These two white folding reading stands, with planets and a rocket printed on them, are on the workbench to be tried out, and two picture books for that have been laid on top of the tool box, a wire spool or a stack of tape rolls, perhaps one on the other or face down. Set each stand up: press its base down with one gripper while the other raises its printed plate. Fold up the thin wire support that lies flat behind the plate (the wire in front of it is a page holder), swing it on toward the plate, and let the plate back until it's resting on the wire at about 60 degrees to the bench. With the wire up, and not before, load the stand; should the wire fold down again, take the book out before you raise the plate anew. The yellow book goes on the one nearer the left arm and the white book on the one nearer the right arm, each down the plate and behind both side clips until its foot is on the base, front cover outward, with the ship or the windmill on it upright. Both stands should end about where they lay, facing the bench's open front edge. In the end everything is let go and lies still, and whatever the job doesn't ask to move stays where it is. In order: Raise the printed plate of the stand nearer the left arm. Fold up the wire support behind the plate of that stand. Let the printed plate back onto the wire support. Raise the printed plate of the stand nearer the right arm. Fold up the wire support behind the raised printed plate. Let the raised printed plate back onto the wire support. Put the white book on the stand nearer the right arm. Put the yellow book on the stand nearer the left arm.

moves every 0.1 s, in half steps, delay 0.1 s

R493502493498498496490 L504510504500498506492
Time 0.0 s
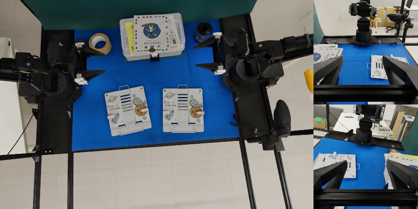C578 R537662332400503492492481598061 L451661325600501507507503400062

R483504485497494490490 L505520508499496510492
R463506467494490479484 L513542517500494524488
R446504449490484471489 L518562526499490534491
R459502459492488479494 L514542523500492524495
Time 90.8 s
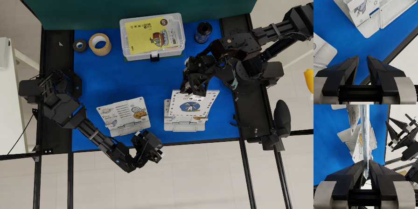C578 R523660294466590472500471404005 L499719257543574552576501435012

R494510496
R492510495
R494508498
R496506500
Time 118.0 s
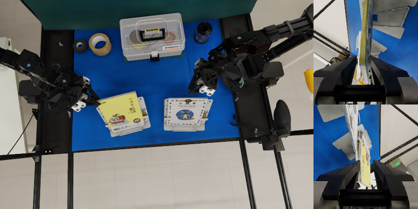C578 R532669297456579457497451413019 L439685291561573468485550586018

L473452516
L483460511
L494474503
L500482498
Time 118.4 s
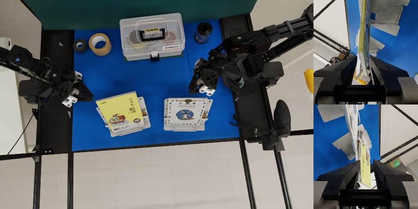C578 R532669297456579457497451413019 L434680294561573468486550586018

L504484496
L504484496
L504486498
L504486496
L504490498
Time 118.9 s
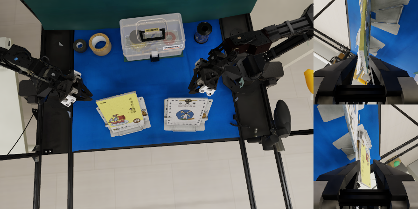C578 R532669297456579457497451413019 L434679294561572468486550586018

L502494498
hold
hold
hold
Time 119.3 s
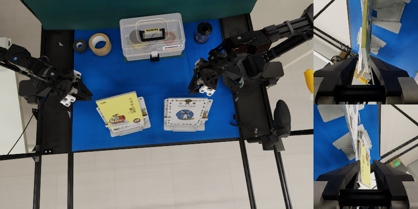C578 R532669297456579457497451413019 L435678294562572468486550585018

hold
hold
hold
hold
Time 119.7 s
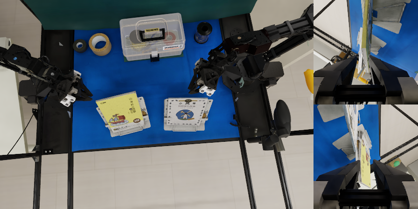C578 R532669297456579457497451413019 L435678293562572468486550585018

hold
hold
hold
hold
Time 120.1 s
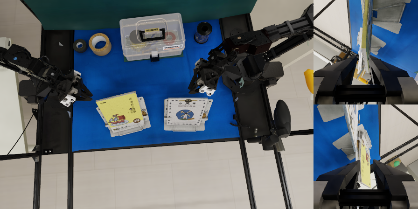C578 R532669297456579457497451413019 L435678293562572468486550585018

hold
hold
hold
hold
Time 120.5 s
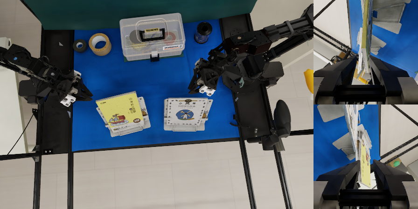C578 R532669297456579457497451413019 L435678293562572468486550585018

done
